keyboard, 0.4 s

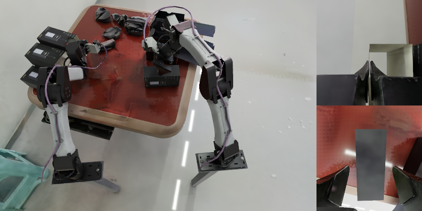R -6 714 614, -62 78 1, -5 -5 100, 87. L -473 700 791, -27 -2 96, -3 100 1, 2. Camera 861, -1 88 48, 100 2 0

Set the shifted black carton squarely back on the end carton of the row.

L> d2 f8 w3 l2 x2
